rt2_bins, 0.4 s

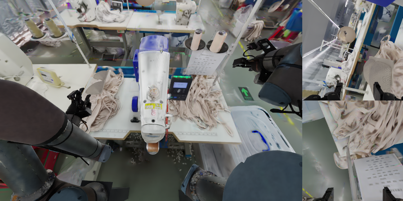R 593 -435 342, 70 -4 -71, 18 98 12, 78. L 492 412 223, 99 7 -11, -8 -27 -96, 50. Camera 79 0 745, 58 4 -81, 5 -100 -2

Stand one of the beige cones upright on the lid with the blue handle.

0 167 155 166 116 112 153 27 128 128 128 128 128 128 110
